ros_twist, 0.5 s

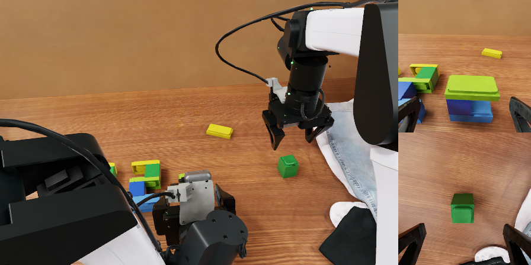R 411 -245 86, -1 0 -100, 16 -99 0, 71. L 306 -31 71, 98 4 -18, 4 -100 1, 90. Camera -56 -36 543, 75 -3 -66, -6 -100 -3

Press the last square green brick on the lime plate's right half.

right_twist: {linear: {x: -0.001, y: 0.000, z: -0.002}, angular: {x: 0.01, y: 0.00, z: 0.00}}
right_gripper: {position: 0.070}
left_twist: {linear: {x: 0.001, y: 0.001, z: 0.002}, angular: {x: -0.01, y: 0.00, z: 0.00}}
left_gripper: {position: 0.090}
